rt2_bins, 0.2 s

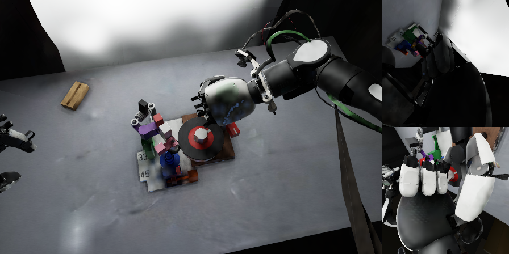R 531 -95 114, 14 3 -99, 26 -97 0, 25, tips 43 99 68, 46 48 73, 27 74 4, 40 74 -9, 51 73 -27. L 414 314 191, -20 -64 -74, 79 -56 26, 40, tips 34 -106 71, 35 -39 73, 12 -75 5, 24 -77 -10, 38 -77 -26. Camera 224 18 640, 42 -7 -90, -16 -99 0

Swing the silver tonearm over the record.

0 128 128 127 128 129 110 255 128 128 128 128 128 128 128 128 128 128 128 128 128 128 128 128 128 128 128 128 128 151 128 128 128 128 128 128 128 128 128 128 128 128 128 128 128
